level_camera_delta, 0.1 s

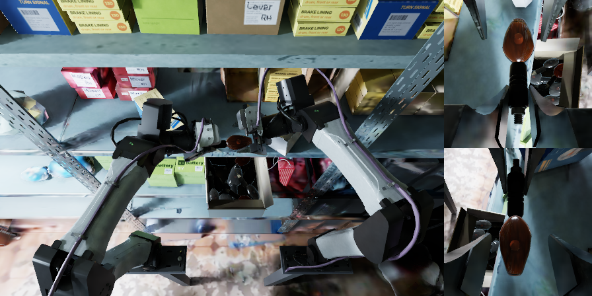R 49 596 395, -89 46 2, -17 -36 92, 70. L -23 609 382, 85 43 30, 16 33 -93, 23. Camera 679, 1 85 52, 100 -1 0

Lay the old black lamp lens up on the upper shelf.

R535488499498503497501 L503496500503502499477
